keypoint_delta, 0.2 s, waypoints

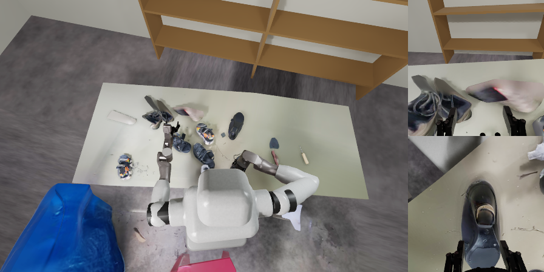R 209 1317 259, 0 100 0, -79 0 62, 55. L -239 1239 560, 5 28 96, 100 4 -7, 70. Camera 1435, -1 94 35, 100 2 0

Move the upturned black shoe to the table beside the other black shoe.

R489503492500502498494500504
